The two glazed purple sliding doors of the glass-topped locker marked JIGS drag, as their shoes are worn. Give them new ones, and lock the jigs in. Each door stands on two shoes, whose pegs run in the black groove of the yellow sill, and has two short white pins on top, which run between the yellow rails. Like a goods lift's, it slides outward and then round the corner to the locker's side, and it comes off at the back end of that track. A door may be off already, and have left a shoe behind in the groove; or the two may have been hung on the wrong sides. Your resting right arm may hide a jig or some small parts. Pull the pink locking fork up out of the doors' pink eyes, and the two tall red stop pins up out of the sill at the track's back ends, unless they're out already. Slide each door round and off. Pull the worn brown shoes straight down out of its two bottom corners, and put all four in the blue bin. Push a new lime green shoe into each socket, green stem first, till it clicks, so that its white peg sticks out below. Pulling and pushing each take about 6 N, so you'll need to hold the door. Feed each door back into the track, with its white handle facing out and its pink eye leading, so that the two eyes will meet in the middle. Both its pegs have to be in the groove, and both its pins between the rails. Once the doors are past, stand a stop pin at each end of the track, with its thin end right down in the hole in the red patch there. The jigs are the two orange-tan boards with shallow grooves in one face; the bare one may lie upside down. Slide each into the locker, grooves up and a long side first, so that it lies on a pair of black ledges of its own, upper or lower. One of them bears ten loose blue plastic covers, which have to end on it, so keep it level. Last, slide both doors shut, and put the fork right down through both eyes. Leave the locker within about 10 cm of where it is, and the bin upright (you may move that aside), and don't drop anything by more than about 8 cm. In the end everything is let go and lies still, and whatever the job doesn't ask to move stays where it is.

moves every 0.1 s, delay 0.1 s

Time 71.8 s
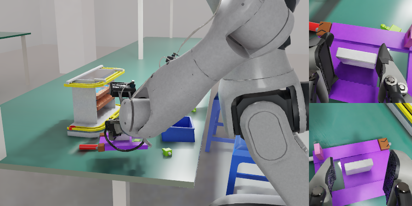C516 R508592578435543438427489568056e603515648 L479596488474548584597512523045e545510409

L507522502499504500490
L501520501
L501518501
L500510500500500500514
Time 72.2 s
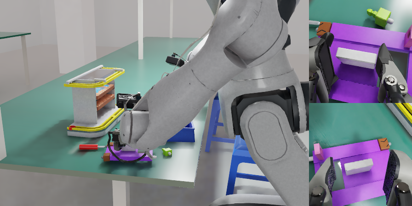C516 R508592578435543438427489568056e603515648 L481603489477549584597512519045e544515412

L500503500500500500514
L499500500500500500512
hold
hold
